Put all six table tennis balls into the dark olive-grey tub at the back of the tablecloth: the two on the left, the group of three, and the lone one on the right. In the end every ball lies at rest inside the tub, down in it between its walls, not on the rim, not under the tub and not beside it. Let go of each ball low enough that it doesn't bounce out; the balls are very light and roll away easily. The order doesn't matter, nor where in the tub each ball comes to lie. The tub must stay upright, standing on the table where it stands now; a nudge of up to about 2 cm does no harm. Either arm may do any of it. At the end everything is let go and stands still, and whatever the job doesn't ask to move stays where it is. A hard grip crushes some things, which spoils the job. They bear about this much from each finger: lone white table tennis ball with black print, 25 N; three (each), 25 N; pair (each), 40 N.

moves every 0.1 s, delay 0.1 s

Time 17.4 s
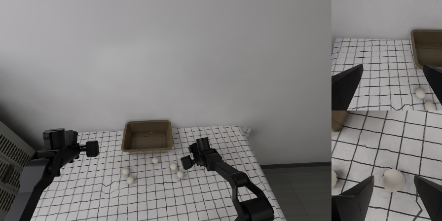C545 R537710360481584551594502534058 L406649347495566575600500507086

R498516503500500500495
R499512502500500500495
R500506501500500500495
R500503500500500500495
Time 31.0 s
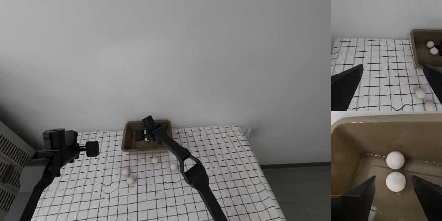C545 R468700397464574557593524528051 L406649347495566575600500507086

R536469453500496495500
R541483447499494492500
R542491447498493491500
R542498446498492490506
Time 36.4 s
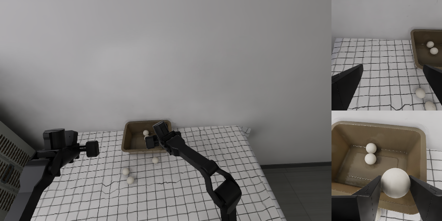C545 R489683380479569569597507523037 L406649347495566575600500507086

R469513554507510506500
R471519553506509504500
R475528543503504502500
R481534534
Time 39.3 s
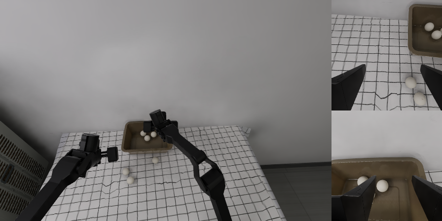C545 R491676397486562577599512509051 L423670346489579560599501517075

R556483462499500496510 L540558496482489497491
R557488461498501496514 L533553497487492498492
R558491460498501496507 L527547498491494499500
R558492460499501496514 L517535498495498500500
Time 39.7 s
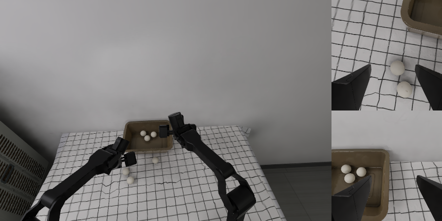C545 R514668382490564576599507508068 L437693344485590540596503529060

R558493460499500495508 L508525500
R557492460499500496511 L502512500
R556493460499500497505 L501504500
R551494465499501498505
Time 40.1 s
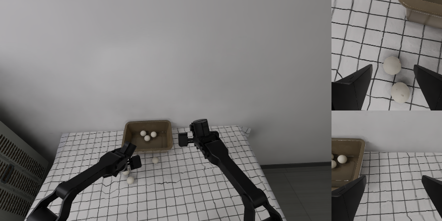C545 R538664367494565575600502507083 L441701344485591537595504530059

R544494469
R530496478
R521497485
R509500493
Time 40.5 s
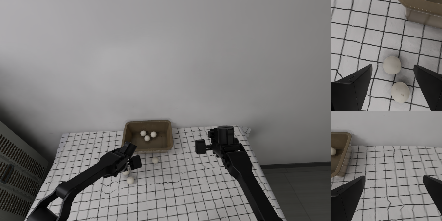C545 R553662357494566575600501507084 L441701344485591537595504530059

R503500497
hold
hold
hold
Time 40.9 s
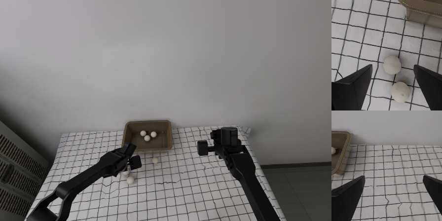C545 R555662356494566575600501507084 L441701344485591537595504530059

L500508501
L501517501
L501525502
L501529502501499500500
L500527502501500500495
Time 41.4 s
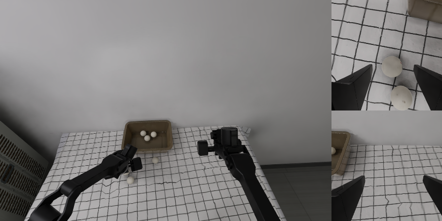C545 R555662356494566575600501507084 L441708344485591538595504530059

L500523503500500500495
L500516502499500500495
L499512501500500500495
L499506500500500500495
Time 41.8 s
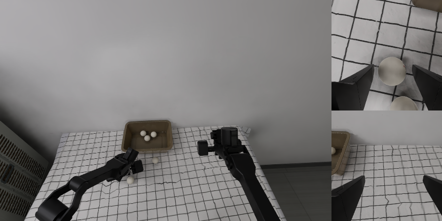C545 R555662356494566575600501507084 L441716345484591538595503531049

L500503500500500500495
L500500500500500500495
L500501500500500500495
L500501500500500500495
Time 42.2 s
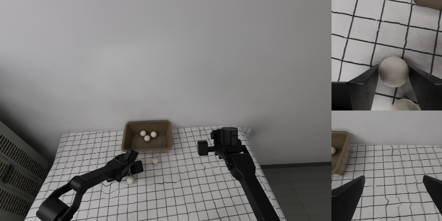C545 R555662356494566575600501507084 L441717345484591539595503531040

L499500500500500500495
L500500499499500500495
L500501500499500500495
L500500500500500500495
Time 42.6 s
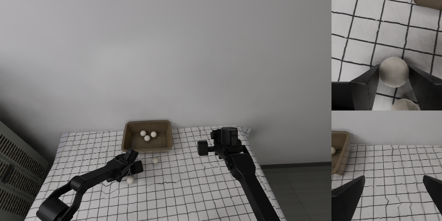C545 R555662356494566575600501507084 L441717345484591538595503531038

L500500500500500500508
hold
hold
hold
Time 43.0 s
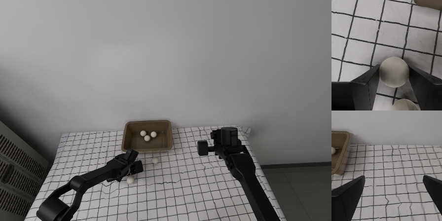C545 R555662356494566575600501507084 L441717345484591538595503531037

L501488501
L501476501
L507455508502503498500
L512443513503505497500
L524442524505510495500
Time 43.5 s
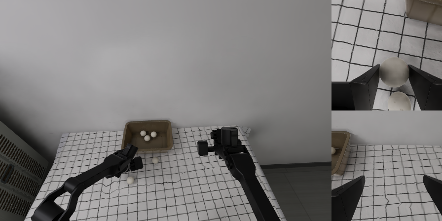C545 R555662356494566575600501507084 L442705347486591539596502529037

L532450532506514494500
L541463542507517493500
L545475546507517493500
L547488549507517492500
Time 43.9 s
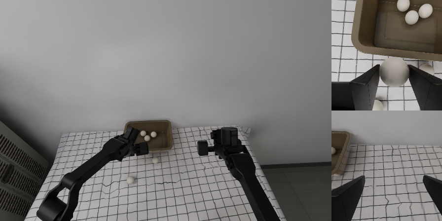C545 R555662356494566575600501507084 L455688363502588548599492510037

L549495551508517492500
L547509550507516493500
L544520549506514494500
L536533540503509496500
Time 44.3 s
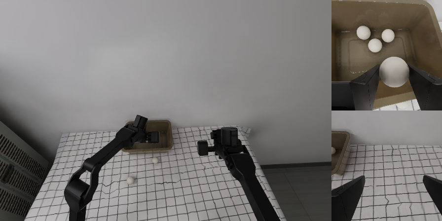C545 R555662356494566575600501507084 L471688381520583553598483489037

L529541533502504498500
L519541523
L513537516
L507526510
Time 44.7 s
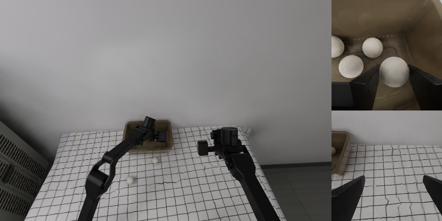C545 R555662356494566575600501507084 L483706396528580553596480480037

L504518507
L502507503500500500515
L501501501500500500515
L500499500500500500507
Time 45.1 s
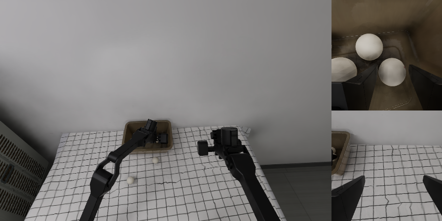C545 R555662356494566575600501507084 L484713398528581553596480480049

hold
hold
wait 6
L499489498
L497479495
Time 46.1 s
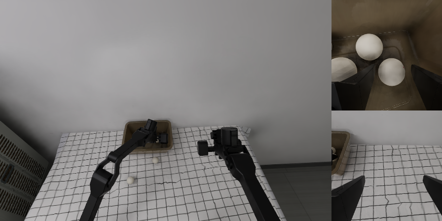C545 R555662356494566575600501507084 L484713398527581552596480480051

L492463486
L488453479
L482453468500501501500
L477457461500501503500
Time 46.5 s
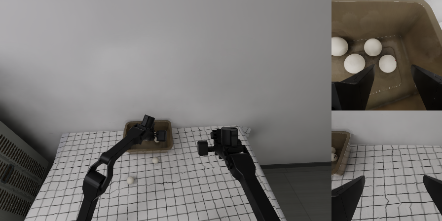C545 R555662356494566575600501507084 L481697392528580553596480480051

L472473453499502505500
L470486448498504507500
L469502445498504508505
L469510445498504508505
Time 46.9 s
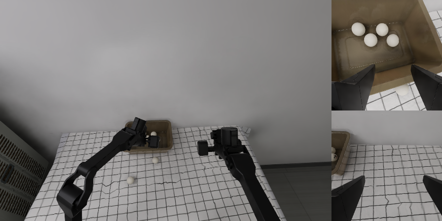C545 R555662356494566575600501507084 L471686372524583550596486477052

L468518447498504508506
L469521448499505508500
L470525449499504508500
L471526450499503507500
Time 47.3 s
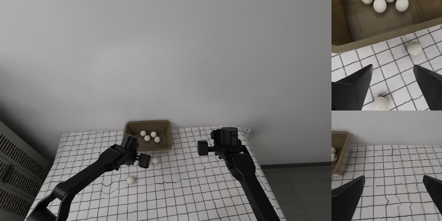C545 R555662356494566575600501507084 L459692350518587547596496471058

L476525458499502504500
L480524466
L489519480
L494516489
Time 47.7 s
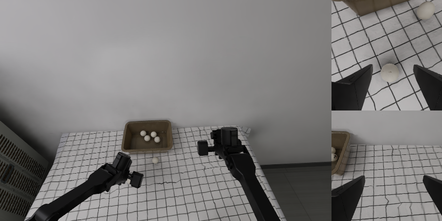C545 R555662356494566575600501507084 L450701334515588545595500469058

L498508496
L500503498
hold
hold
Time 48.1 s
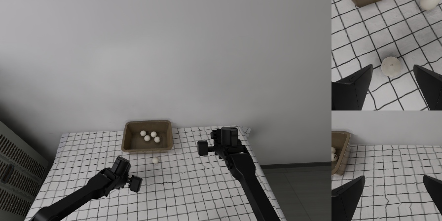C545 R555662356494566575600501507084 L449704332515588546595500469058

hold
L500509502500500501500
L501519503
L501526504499501502495
L502526504500501501495
L501520503500500501495
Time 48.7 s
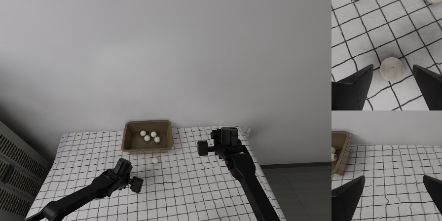C545 R555662356494566575600501507084 L450712333514588545595501469053

L501514502500500500495
L500507502500500500495
L500503501500500500495
L500501500500500500495
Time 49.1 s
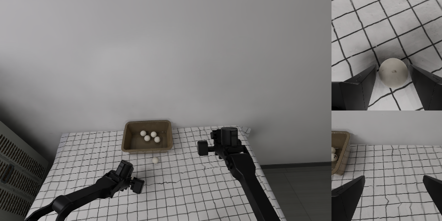C545 R555662356494566575600501507084 L450716334513588546595502469044

L500500499500500500495
L500501499500500500495
L501500500500500500495
L500500500500500500495
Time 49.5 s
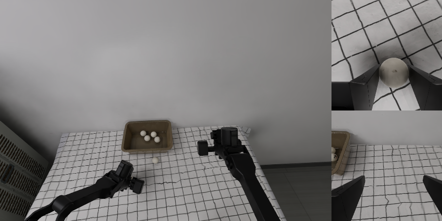C545 R555662356494566575600501507084 L450717334513588546595502469038

L500500500500500500495
L500501500500500500495
L500500500500500500508
hold
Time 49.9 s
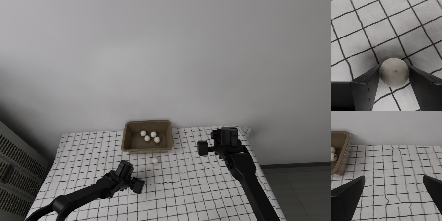C545 R555662356494566575600501507084 L450717334513588546595502469037

hold
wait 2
L500489500
L501478501
L505460509499499499500
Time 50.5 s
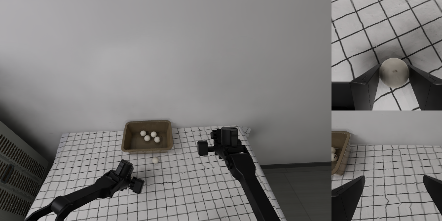C545 R555662356494566575600501507084 L450714334513588545595502469037

L508447516499497498500
L513446529498494495500
L518452538496492493500
L523465548495491492500
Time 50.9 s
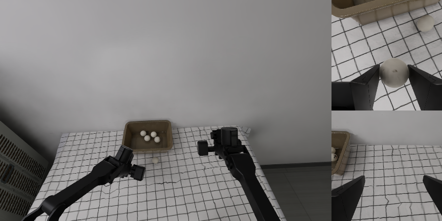C545 R555662356494566575600501507084 L454695343514589544597498474037

L525473554496490492500
L527485557496490492500
L528491559495490491500
L527506557496491492500
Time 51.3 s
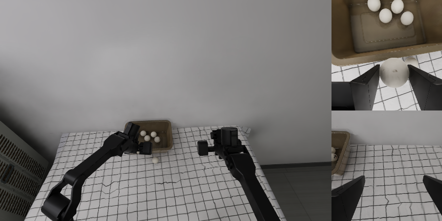C545 R555662356494566575600501507084 L463687365518589542598486488037

L526517555496492493500
L521531545498495496500
L517539534
L512538522
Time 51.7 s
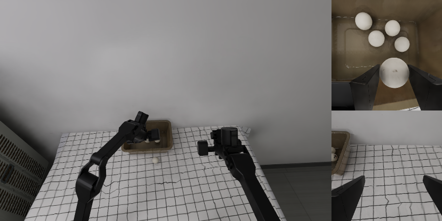C545 R555662356494566575600501507085 L472696385521589540597478499037

L508535515
L504524509
L502517506
L501508502500500500515
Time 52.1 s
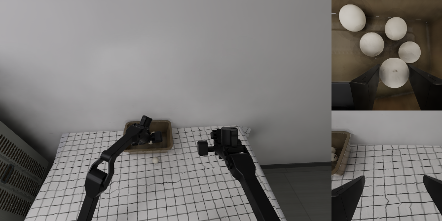C545 R555662356494566575600501507085 L474709390521589539597478499037

L501503500500500500515
L500499500500500500508
hold
hold
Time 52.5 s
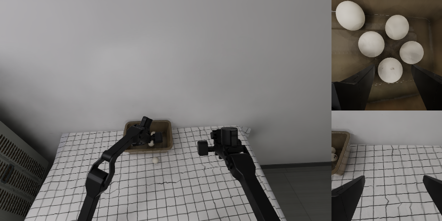C545 R555662356494566575600501507085 L474711391521590539597478499052

hold
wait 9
L500491498
L499481496
L498464487
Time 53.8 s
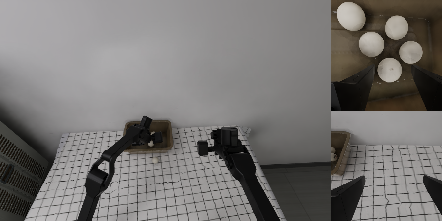C545 R555662356494566575600501507085 L474710390521590539597478499052

L499454479501501501500
L503457465503502505500
L506465456504502509500
L510482451504503511506
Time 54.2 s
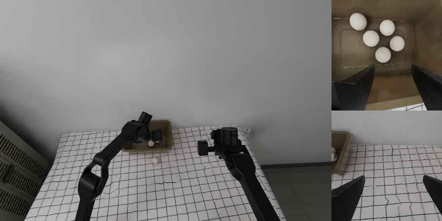C545 R555662356494566575600501507085 L475692381518589541598482496052

L511493450505503511506
L510510460504502510505
L509520470504502508500
L505531485503501506500
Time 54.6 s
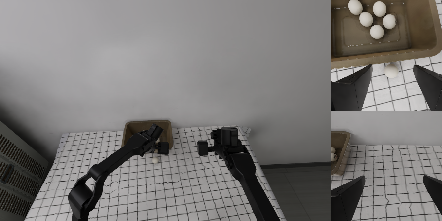C545 R555662356494566575600501507085 L480690363507589546600497491058

L504536494502501505500
L502529501
L501521502
L500510501
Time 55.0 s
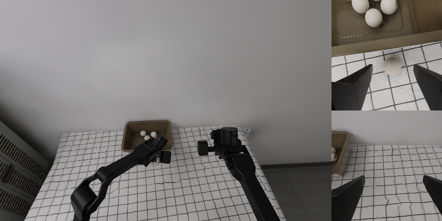C545 R555662356494566575600501507085 L481702360502588547599503490058

L500503500
hold
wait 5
L500510502
L501521503
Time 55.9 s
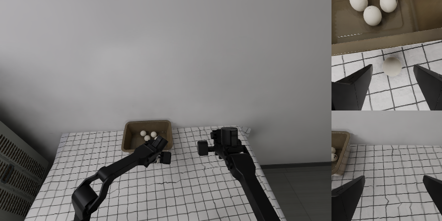C545 R555662356494566575600501507085 L482704360502588548599503490058

L501527504500500500495
L501527505500500500495
L501521504500500500495
L501515503500500500495
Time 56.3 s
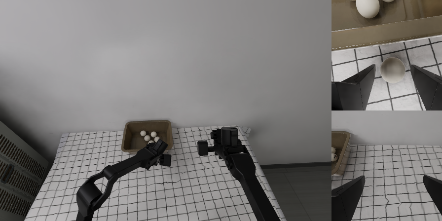C545 R555662356494566575600501507085 L482714362502588548599503490052

L501508501500500500495
L501503501500500500495
L500500500500500500495
L500500500500500500495
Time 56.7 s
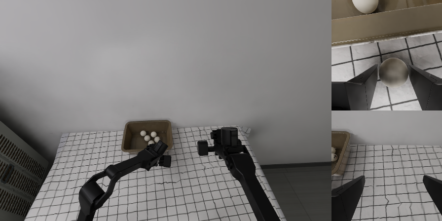C545 R555662356494566575600501507085 L482717362502588548599503490042

L500500500500500500495
L500500501500500500495
L500500500500500500495
L500501499500500500495
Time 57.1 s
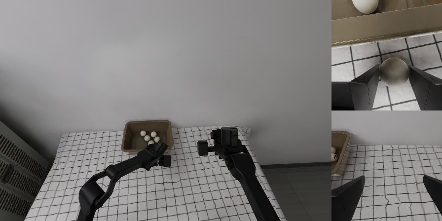C545 R555662356494566575600501507085 L482717362502588548599503490037

L500501500500500500495
L500500500500500500508
hold
hold
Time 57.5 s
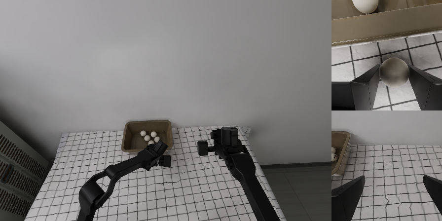C545 R555662356494566575600501507085 L482717362502588548599503490037

hold
L499489495
L498478490
L494457486
L490444484500501501500
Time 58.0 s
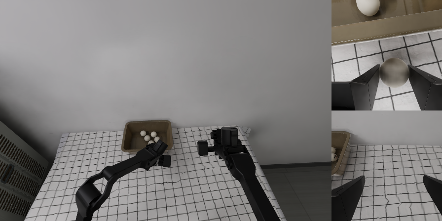C545 R555662356494566575600501507085 L481711360502588547599503489037

L483442499500500502500
L479449512500500503500
L473463534500500504500
L471475548500501504500
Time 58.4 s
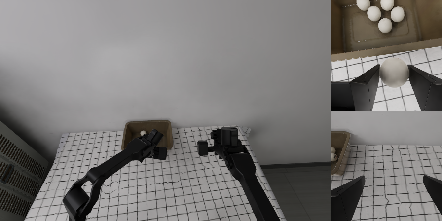C545 R555662356494566575600501507085 L476691360500588547599506490037

L470493557500501503500
L471506559499501503500
L479524551
L483536543500500502500
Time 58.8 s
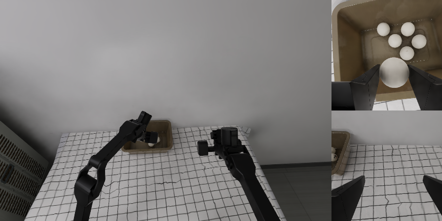C545 R555662356494566575600501507085 L462688383497589546599510489037

L491541529
L496538519
L499527510
L500520505
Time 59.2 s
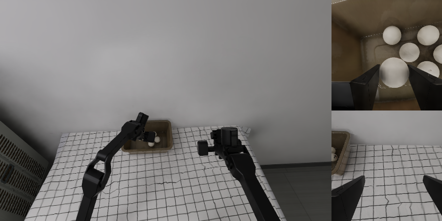C545 R555662356494566575600501507085 L458702393495589545599511489037

L499509502500500500515
L500503501500500500515
L500500500500500500508
hold
